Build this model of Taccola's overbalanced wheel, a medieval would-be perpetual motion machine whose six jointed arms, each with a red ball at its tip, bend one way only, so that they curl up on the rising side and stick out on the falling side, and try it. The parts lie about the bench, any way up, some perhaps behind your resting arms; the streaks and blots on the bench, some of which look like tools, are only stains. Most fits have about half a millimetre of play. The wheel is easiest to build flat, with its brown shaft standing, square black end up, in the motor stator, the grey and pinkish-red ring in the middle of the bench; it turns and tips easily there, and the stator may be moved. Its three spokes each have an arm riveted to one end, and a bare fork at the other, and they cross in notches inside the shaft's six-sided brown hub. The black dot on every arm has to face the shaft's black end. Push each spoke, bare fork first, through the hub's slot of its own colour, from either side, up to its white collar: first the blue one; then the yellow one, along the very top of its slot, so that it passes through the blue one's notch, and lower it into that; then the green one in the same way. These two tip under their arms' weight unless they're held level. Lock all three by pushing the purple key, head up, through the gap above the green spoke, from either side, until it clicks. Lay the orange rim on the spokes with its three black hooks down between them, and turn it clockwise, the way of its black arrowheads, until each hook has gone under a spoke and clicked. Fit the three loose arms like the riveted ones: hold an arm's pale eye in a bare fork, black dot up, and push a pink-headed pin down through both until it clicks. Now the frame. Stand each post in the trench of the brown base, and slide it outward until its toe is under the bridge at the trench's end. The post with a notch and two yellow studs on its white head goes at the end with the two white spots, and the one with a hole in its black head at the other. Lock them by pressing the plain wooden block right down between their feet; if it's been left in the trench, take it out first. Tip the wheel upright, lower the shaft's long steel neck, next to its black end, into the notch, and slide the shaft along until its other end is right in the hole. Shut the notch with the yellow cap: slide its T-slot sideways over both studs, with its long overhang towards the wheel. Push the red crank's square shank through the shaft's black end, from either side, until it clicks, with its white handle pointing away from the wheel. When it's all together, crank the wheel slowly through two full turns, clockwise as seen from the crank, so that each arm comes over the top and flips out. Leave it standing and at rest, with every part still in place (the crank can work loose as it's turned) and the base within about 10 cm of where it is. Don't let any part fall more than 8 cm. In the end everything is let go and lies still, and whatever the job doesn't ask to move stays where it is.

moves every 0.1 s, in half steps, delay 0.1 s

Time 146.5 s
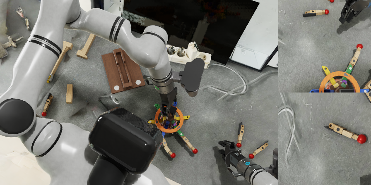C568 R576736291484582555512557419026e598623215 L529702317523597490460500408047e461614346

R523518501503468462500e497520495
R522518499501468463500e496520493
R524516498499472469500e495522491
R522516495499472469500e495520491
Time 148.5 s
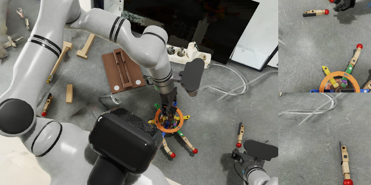C568 R596744287517587547594500467026e595636211 L529702317523597490460500408047e461614346

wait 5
R509504529500500500507
R519510556502498499507
R520506562502498499505
R513510554
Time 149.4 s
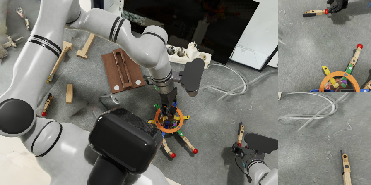C568 R598745294517586548595499468032e596637216 L529702317523597490460500408047e461614346

R515510553
R512508548502498499500
R508506536
R506512524
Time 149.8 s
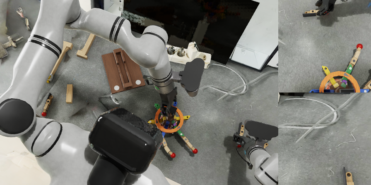C568 R601747303517586548595499469033e597638226 L529702317523597490460500408047e461614346

R507516517
R504516512
R503514510e494518501
R502512508e493518499
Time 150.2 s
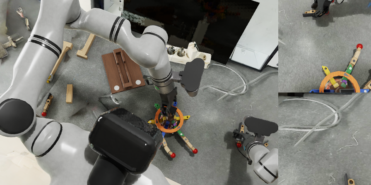C568 R602750307517586548595499469033e596640230 L529702317523597490460500408047e461614346

R502514504
R503510501
R502508504
R503510505
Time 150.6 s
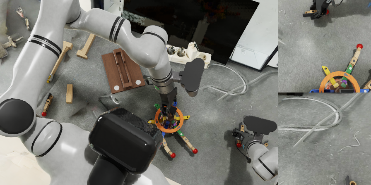C568 R603752308517586548595499469033e595642230 L529702317523597490460500408047e461614346

R504508503500500500467
R500502500500500500467
R502500499500500500480
R502500499500500500486
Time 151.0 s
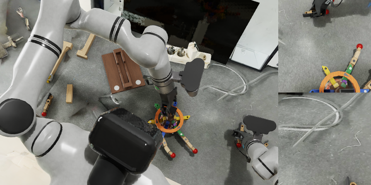C568 R603753309517586548595499469015e595643231 L529702317523597490460500408047e461614346

R502502499500500500486
R502502499500500500486
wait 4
R504500498
R504500498
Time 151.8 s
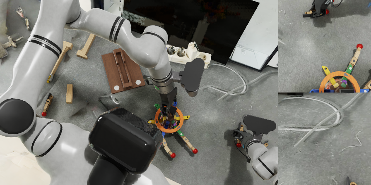C568 R603753309516586549595500469015e595643231 L529702317523597490460500408047e461614346

R504500498
R504500498
R503500496
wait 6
R500478500 L504522500
R500456500499498498490 L508544498499502498500
R502456504489490488490 L507544496
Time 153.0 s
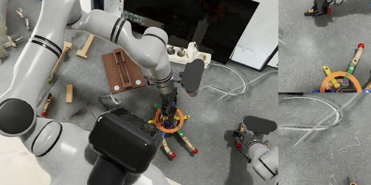C568 R602750308516586548595499470015e595641231 L529705318523597490460501408047e461616346

R500470504481484481490 L508532494
R491476509478478480490 L509528495
R489476506477476483490e497482545 L508528494
R485476506478476485490e495488537 L505516497500500500460
